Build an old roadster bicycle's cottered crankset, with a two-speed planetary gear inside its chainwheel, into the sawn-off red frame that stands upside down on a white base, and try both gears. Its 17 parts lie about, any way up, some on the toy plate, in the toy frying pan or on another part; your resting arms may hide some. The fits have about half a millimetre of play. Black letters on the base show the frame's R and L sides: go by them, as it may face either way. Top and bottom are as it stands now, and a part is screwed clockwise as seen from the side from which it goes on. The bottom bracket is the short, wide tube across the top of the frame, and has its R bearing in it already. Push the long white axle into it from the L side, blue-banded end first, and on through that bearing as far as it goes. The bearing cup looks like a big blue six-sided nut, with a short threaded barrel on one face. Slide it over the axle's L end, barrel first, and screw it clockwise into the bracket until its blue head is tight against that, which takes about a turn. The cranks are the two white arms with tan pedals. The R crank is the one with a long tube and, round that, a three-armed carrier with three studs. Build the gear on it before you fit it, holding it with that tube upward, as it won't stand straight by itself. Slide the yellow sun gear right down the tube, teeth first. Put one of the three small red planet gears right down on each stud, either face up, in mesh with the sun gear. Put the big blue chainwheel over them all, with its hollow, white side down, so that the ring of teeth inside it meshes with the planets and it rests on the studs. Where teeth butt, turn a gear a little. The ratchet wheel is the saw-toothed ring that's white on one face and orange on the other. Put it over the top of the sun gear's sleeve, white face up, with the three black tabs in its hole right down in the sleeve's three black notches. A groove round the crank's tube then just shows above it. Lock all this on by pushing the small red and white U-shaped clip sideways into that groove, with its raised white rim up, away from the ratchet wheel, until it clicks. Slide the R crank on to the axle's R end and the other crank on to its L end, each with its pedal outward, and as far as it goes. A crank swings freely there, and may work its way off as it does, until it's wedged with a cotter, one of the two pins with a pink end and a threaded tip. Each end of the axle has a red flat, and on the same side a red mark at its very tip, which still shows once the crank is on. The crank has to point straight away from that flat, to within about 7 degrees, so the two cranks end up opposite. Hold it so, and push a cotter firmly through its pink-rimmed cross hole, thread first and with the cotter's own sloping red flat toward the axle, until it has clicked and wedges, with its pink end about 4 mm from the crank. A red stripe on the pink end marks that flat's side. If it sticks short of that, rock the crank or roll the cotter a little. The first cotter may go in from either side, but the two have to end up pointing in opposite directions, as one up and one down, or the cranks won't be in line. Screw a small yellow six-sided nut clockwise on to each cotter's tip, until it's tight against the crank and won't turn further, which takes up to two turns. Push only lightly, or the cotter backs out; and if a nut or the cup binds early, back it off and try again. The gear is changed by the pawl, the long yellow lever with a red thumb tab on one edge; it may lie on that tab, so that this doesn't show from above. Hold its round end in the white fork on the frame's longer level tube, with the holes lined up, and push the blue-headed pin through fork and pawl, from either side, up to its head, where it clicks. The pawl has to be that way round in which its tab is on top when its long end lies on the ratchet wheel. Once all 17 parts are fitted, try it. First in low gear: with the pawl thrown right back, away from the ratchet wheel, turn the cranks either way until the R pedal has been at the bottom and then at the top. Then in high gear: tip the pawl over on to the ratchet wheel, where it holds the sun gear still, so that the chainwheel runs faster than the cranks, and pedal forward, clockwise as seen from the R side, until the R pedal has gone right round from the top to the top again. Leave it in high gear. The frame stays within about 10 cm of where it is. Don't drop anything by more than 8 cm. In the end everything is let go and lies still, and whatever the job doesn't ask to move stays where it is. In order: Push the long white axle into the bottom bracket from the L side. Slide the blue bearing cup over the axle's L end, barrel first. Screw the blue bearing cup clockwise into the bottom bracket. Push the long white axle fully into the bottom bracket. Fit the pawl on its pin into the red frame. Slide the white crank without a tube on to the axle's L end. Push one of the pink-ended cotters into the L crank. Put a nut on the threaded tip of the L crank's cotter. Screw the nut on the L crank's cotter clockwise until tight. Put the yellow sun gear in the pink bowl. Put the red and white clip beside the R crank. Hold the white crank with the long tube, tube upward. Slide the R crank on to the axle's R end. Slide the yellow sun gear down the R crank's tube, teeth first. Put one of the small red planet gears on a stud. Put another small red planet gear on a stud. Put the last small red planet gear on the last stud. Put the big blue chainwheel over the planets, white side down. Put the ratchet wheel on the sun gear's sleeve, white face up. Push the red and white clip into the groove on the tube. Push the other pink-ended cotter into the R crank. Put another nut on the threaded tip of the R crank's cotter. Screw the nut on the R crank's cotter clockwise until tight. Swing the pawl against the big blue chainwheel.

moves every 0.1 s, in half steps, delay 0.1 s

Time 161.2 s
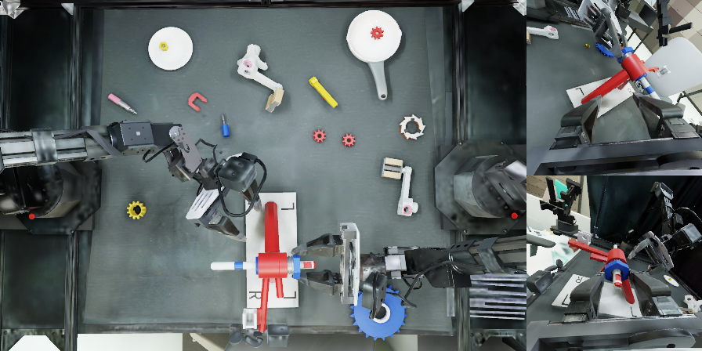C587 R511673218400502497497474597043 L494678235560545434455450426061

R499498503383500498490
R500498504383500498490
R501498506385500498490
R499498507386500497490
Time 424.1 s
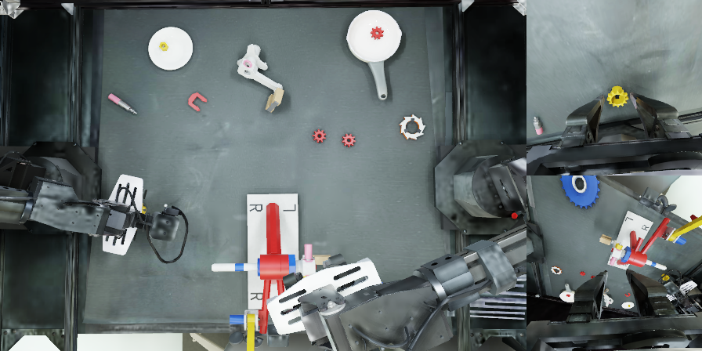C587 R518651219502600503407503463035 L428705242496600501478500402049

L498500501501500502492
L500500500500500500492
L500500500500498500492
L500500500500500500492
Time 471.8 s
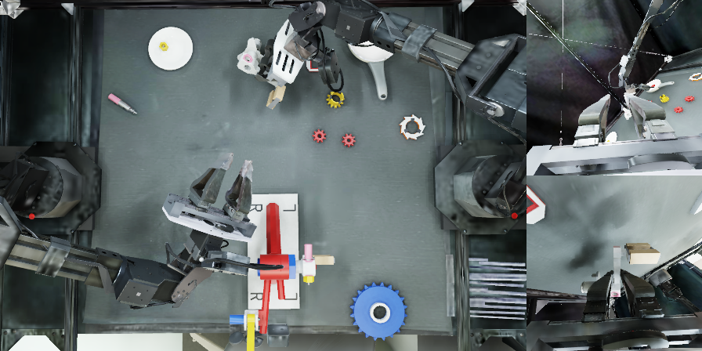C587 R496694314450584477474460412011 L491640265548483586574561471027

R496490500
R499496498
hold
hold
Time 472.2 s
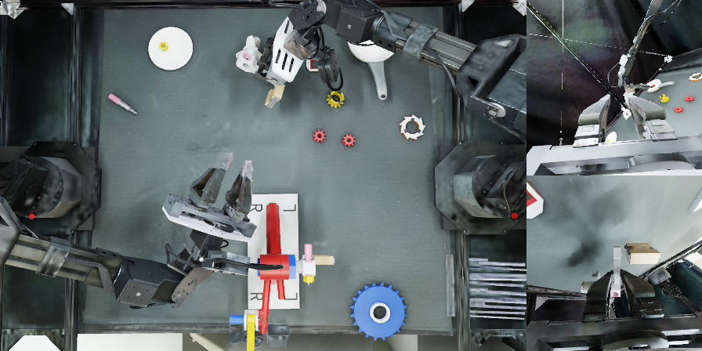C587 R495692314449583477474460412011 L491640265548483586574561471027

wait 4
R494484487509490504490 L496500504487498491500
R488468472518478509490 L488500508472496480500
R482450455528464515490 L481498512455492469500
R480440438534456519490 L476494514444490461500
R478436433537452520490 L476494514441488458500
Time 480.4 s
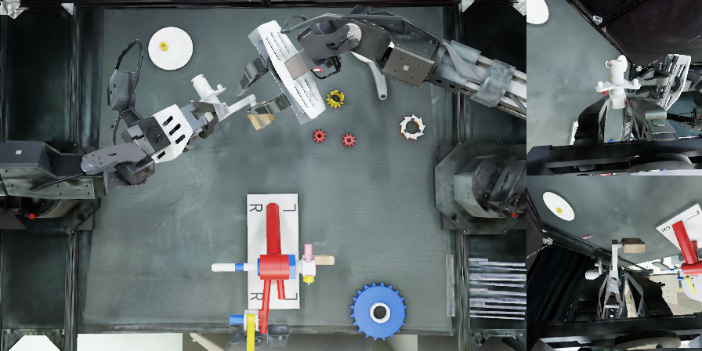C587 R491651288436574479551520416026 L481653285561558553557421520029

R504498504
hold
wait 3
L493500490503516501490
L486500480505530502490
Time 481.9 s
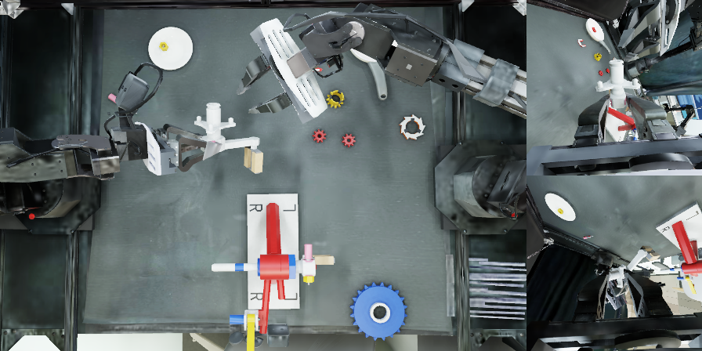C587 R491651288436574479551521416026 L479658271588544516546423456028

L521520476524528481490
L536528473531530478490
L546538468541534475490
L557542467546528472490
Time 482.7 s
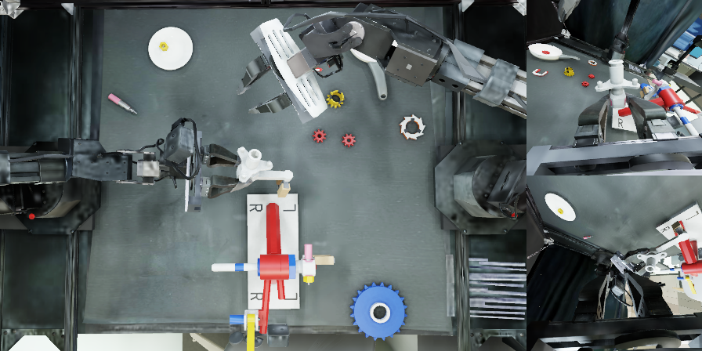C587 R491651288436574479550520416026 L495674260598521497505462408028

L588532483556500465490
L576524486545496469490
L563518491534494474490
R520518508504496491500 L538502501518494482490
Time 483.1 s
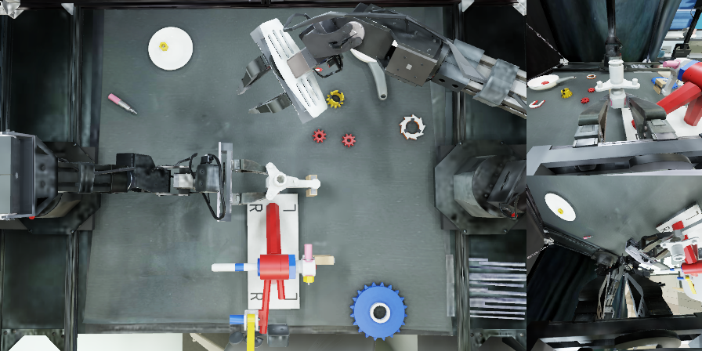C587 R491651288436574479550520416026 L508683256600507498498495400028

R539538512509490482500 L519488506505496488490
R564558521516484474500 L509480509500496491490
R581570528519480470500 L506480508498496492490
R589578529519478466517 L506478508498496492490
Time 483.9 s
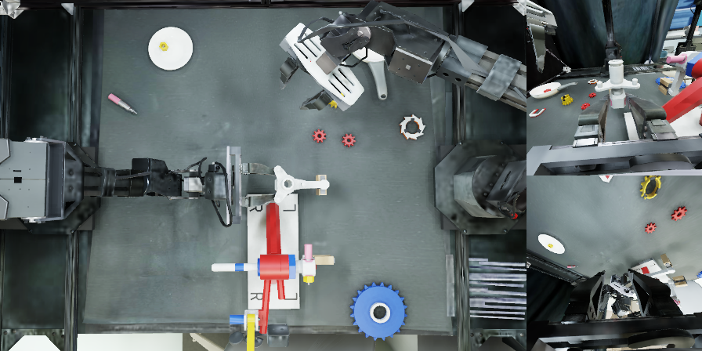C587 R514671296466593485571515431043 L511684255600501499499500400028

R593578529520478463500 L502490504
R593580529520478463500 L502488504
R590578528518478464500 L502494504
R578570526516482470500
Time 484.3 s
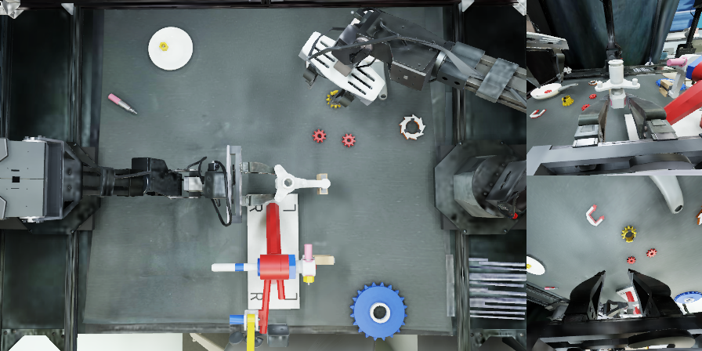C587 R529683301486599494582508443043 L511683256600500500500500400028

R564560521512484474500
R539540512507490483500
R521524505502494490500
R510516502
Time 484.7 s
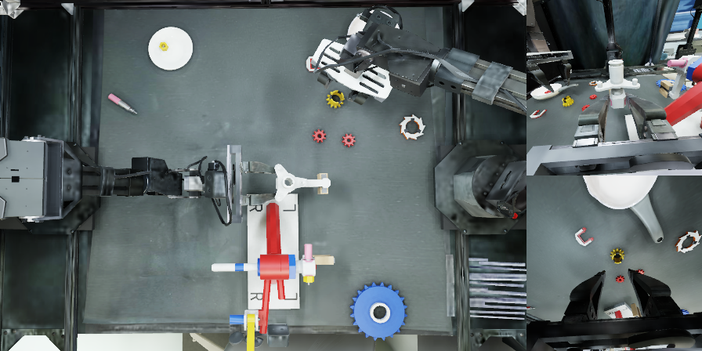C587 R538690304498600500586502449043 L511682256600500500500499400028

R508514498
R506512499
R506512499
R506510499
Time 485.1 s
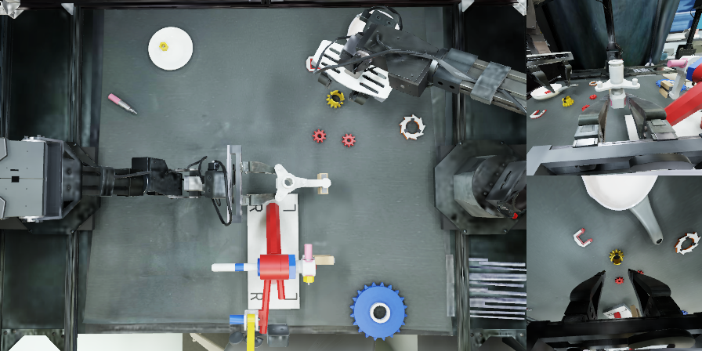C587 R539691304499600500586501450043 L511682256600500500500499400028

R503506501
hold
hold
hold
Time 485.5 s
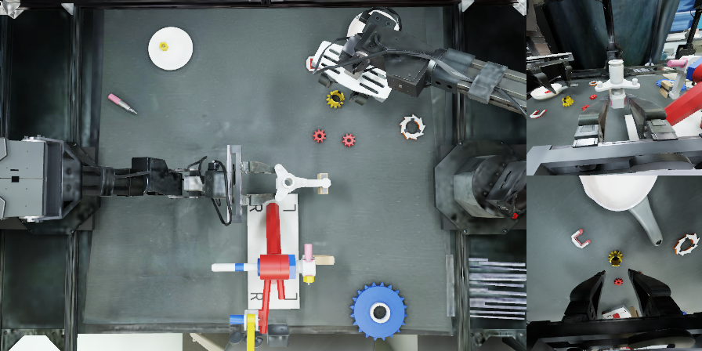C587 R539692304500600500587500450043 L511682256600500500500499400028

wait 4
R500518500
R501534502501500502500
R503542501
R503536501
R500530500
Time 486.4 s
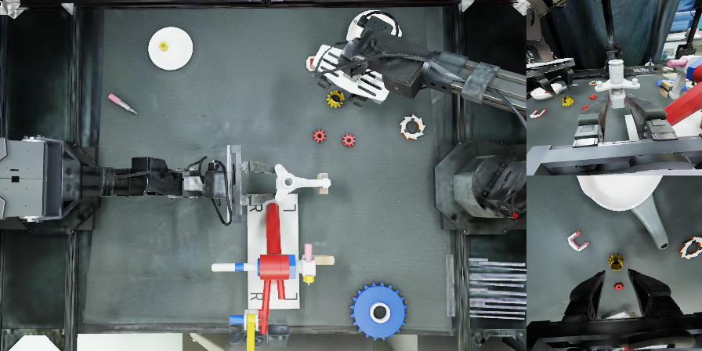C587 R539697304500600500587500450043 L511682256600500500500499400028

R500526500
R502518499
R502516499
R500516500
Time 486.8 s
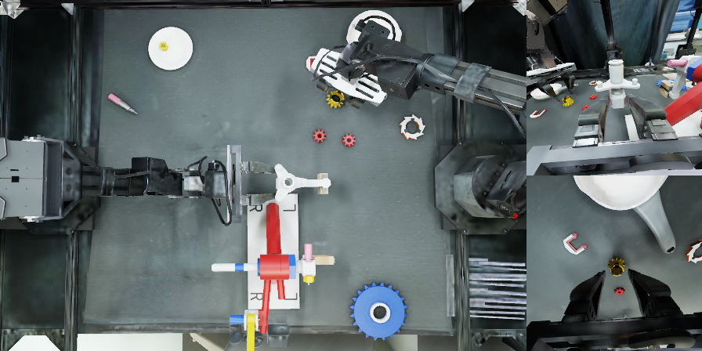C587 R539701304500600500587500450043 L511682256600500500500499400028

R500516500
R499516498
R499512498
R502508499
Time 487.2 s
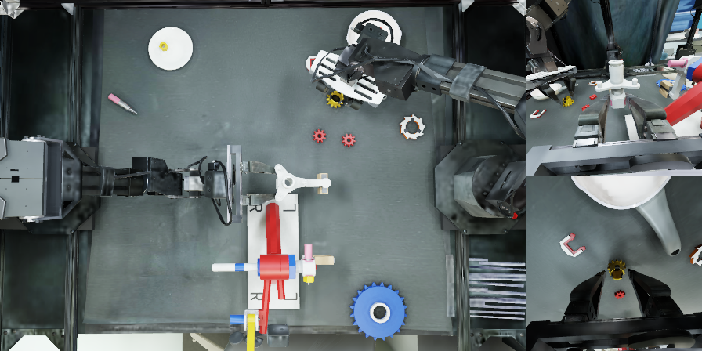C587 R539704305500600500587500450043 L511682256600500500500499400028

hold
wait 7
R500500500501500502495
R500500500501500502495
R499500498501500502492
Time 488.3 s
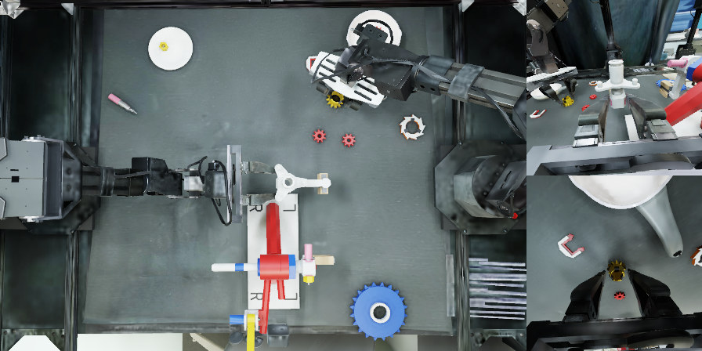C587 R540705304500600500587500450040 L511682256600500500500499400028

R498496501501500502492
R500498500500500500492
R498496501501500502492
R498496501501500502492
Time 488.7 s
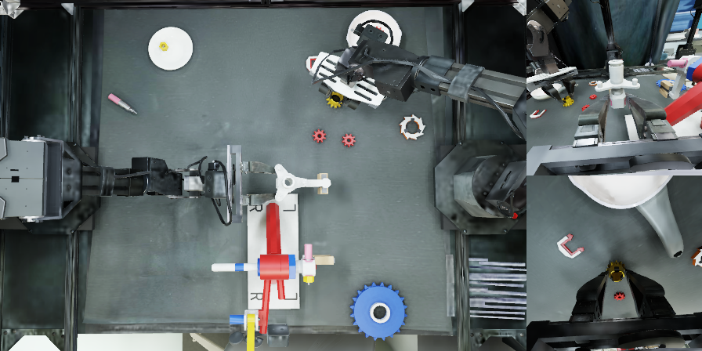C587 R540705304500600500587500450030 L511682256600500500500499400028

R498496501500500500492
R500496500500500500495
R498498501500500500495
R498498501501500502506
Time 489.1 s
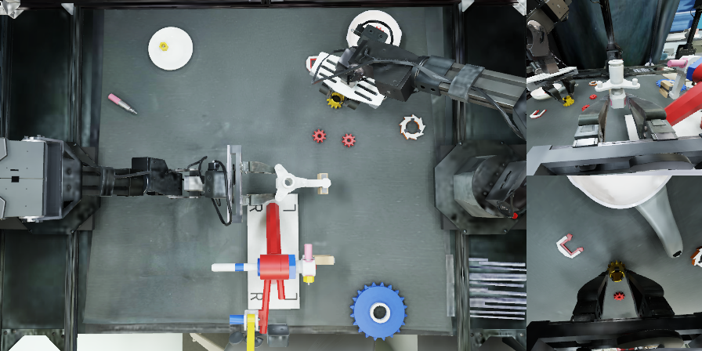C587 R540705304500600500587500450029 L511682256600500500500499400028

R498496501
hold
hold
hold
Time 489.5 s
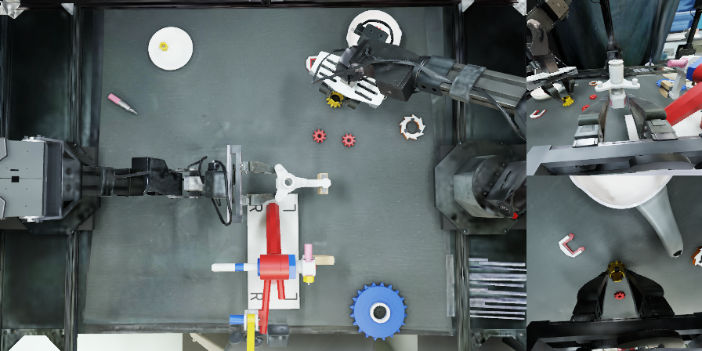C587 R540704304499600500587501450029 L511682256600500500500499400028

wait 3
R500478500
R500452500
R498438501
R494432505
R492454506
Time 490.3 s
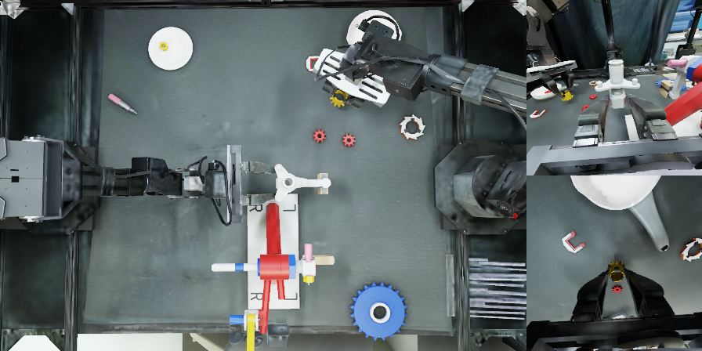C587 R541698304500600500587500451029 L511682256600500500500499400028

R494476505
R494492505
R494494505
R494494505
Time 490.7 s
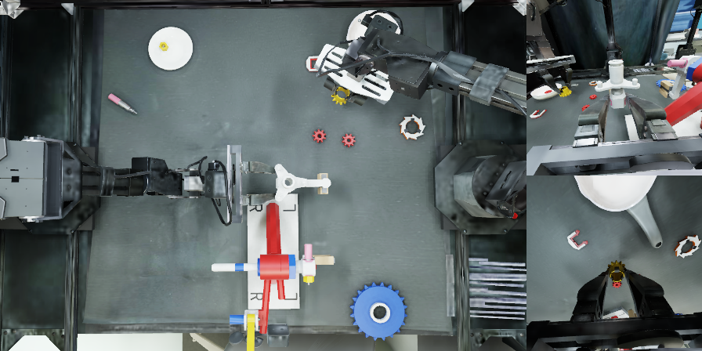C587 R541694304500600500587500451029 L511682256600500500500499400028

R492494506
R494496505
hold
hold
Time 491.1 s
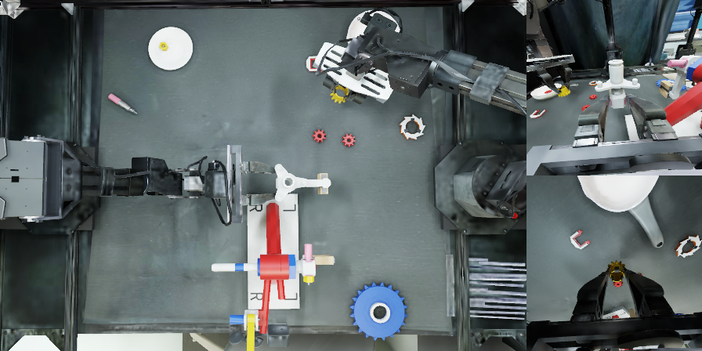C587 R540693304499600500587501450029 L511682256600500500500499400028

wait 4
R491480487501494502500
R481460471502488504500
R469430451505478506500
R457416432505470506500
R452412423505468506500
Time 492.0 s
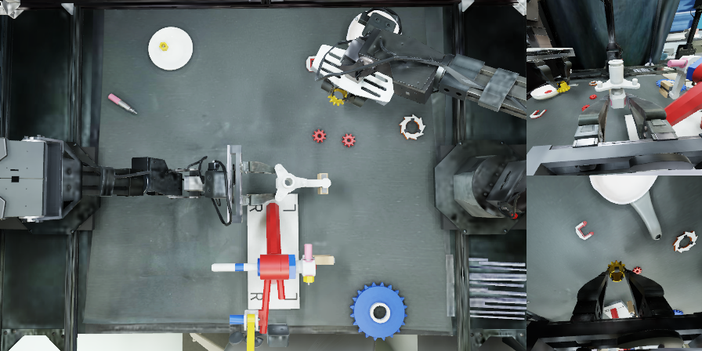C587 R537686300497600502590504456029 L511682256600500500500499400028

R452412421504466507500
R451416420503466505500
R451420415502464504500
R446426411501464502500
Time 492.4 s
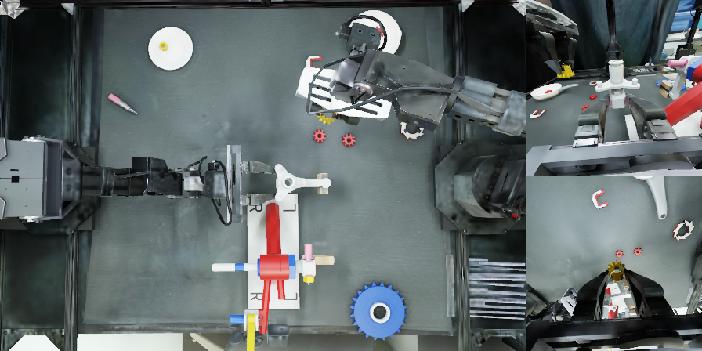C587 R528671287493600503596507474029 L511682256600500500500499400028

R444430407502462499500
R450446413501466497500
R454462422500470496500
R460470433499474494500
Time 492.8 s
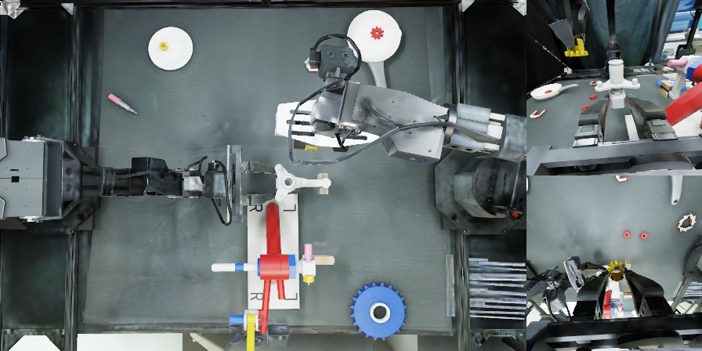C587 R519659272492600502599508493029 L511682256600500500500499400028

R463482436501474493500
R468492440501478493500
R470496445501480493500
R475498454499484494500
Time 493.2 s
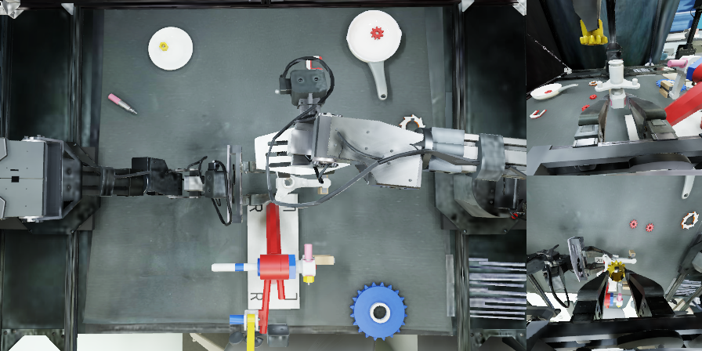C587 R513656263496600501600504506029 L511682256600500500500499400028

R481500467500488496500
R488508477501492497500
R494516483501494497500
R496520487
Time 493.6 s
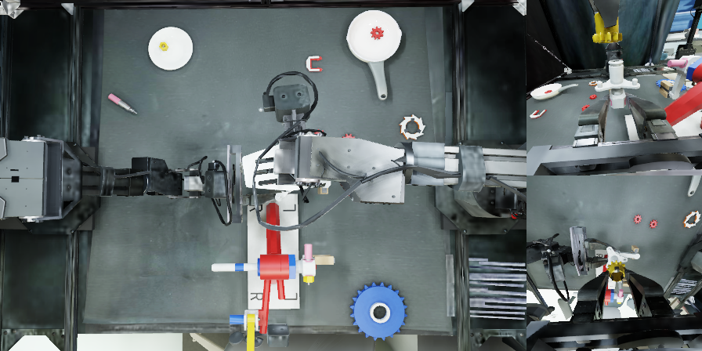C587 R511656258498600501599502511029 L511682256600500500500499400028

R496522488499494498500
R498524487
R500526487
R501526488
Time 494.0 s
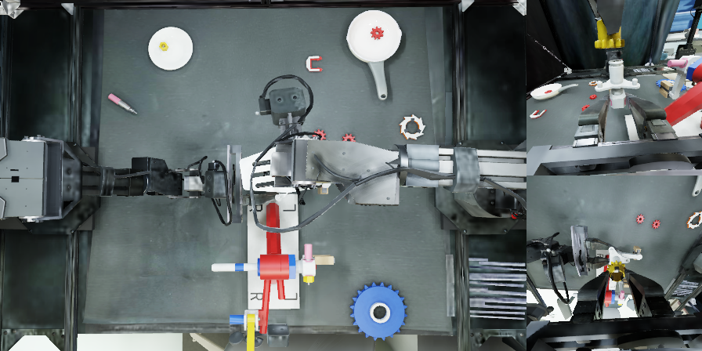C587 R509658258497600501599502513029 L511682256600500500500499400028

R503520487
R503514487
R504512489
R504512489
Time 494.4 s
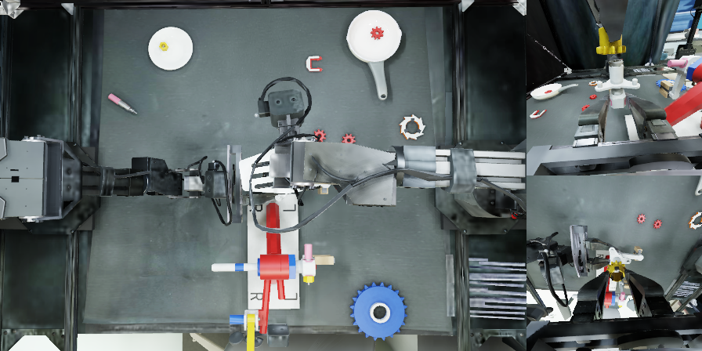C587 R509659257498600501599502513029 L511682256600500500500499400028

R504510489
R504510489
R503510492
R503506496
hold
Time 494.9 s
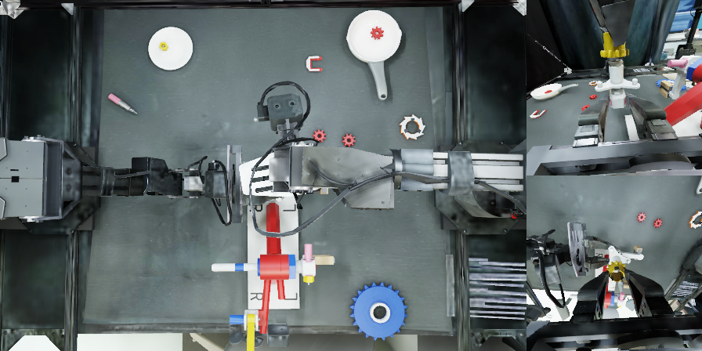C587 R510660256499600500599501514029 L511682256600500500500499400028

hold
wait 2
R500500500502500504500
R500502500502500508500
R499502498502500508500
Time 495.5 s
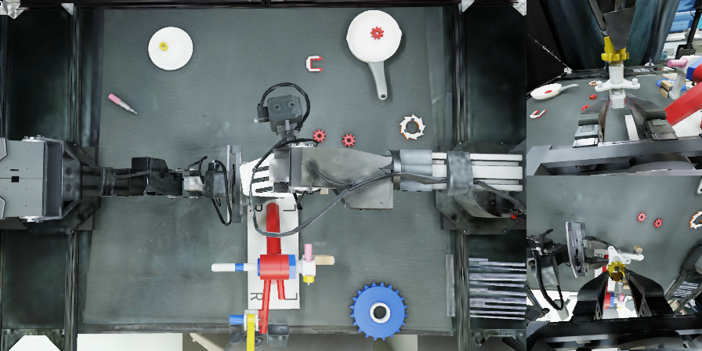C587 R510661256499600500599501514029 L511682256600500500500499400028

R500500500
R501504502
R501508502
R498512501
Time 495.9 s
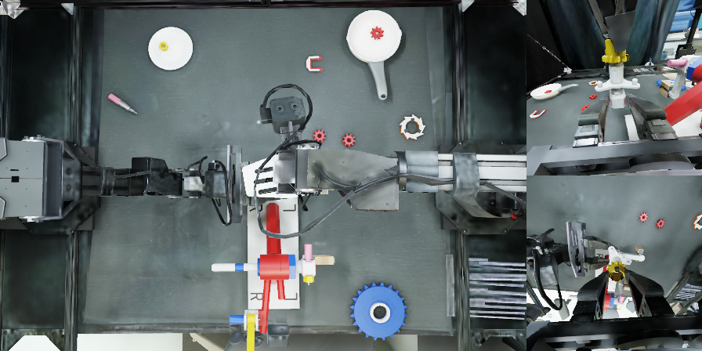C587 R510662256496600501599504515029 L511682256600500500500499400028

R498516501
R498514501
R498516501
R498516501
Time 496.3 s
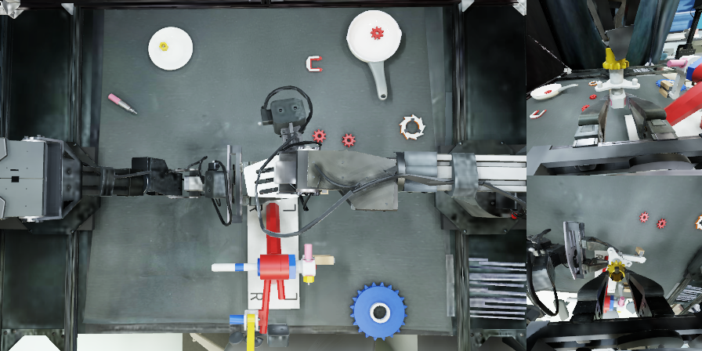C587 R510664256496600501599504515029 L511682256600500500500499400028

R498514501
R496516502
R498518501
R498518501
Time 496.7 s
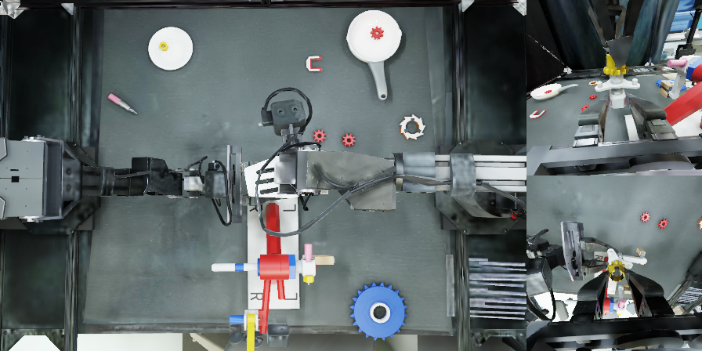C587 R510667256495600501599504515029 L511682256600500500500499400028

R498520501
R496522502
R498522501
R497518499
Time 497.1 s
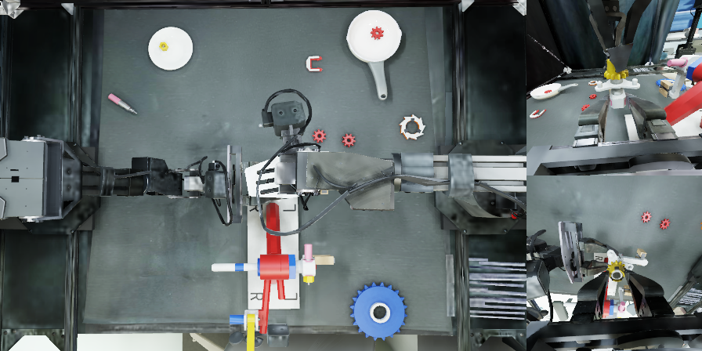C587 R510669256495600501599505515029 L511683256600500500500499400028

R498510501
R497508499
R498504501
R498504501
